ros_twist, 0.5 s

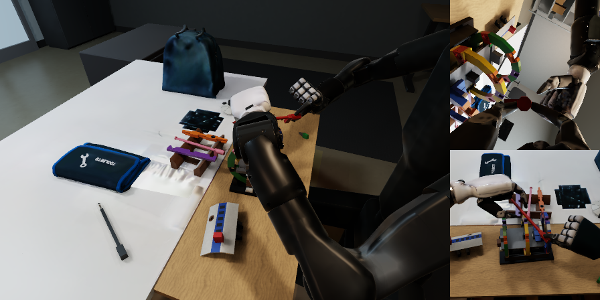R 357 -17 196, 46 86 -20, -33 38 87, 14, tips 9 94 175, 10 130 186, -6 89 119, -24 94 123, -44 99 121. L 419 48 222, -12 -62 -77, 49 -71 50, 29, tips -14 100 176, -12 153 179, 3 103 116, 23 104 115, 41 111 118. Camera 312 608 570, 28 -72 -63, -93 -36 0

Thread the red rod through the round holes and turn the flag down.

right_twist: {linear: {x: 0.000, y: 0.000, z: 0.000}, angular: {x: 0.00, y: 0.00, z: 0.00}}
right_gripper: {position: 0.000}
right_thumb: {thumb_x: 0.000, thumb_y: 0.000, thumb_z: 0.000}
right_index: {index_x: 0.000, index_y: 0.000, index_z: 0.000}
right_middle: {middle_x: 0.000, middle_y: 0.000, middle_z: 0.000}
right_ring: {ring_x: 0.000, ring_y: 0.000, ring_z: 0.000}
right_little: {little_x: 0.000, little_y: 0.000, little_z: 0.000}
left_twist: {linear: {x: -0.006, y: -0.023, z: -0.031}, angular: {x: 0.01, y: 0.00, z: 0.01}}
left_gripper: {position: 0.027}
left_thumb: {thumb_x: 0.000, thumb_y: 0.000, thumb_z: 0.000}
left_index: {index_x: 0.000, index_y: 0.000, index_z: 0.000}
left_middle: {middle_x: 0.000, middle_y: 0.000, middle_z: 0.000}
left_ring: {ring_x: 0.000, ring_y: 0.000, ring_z: 0.000}
left_little: {little_x: 0.000, little_y: 0.000, little_z: 0.000}
